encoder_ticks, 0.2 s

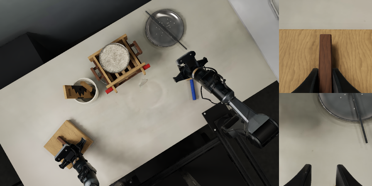R joints 11 82 -55 -3 37 9, 348 -242 174, 52 3 -85, 4 -100 -1, 26. L joints 25 90 -21 -2 -22 1, 319 404 65, 71 25 -66, 33 -94 0, 14. Camera 247 52 1331, 8 -5 -100, -52 -86 0
2175,2984,1424,2018,2465,2155,26,2332,3070,1804,2021,1793,2059,14

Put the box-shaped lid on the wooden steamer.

2175,2984,1424,2018,2465,2155,27,2331,3035,1784,2016,1831,2063,0
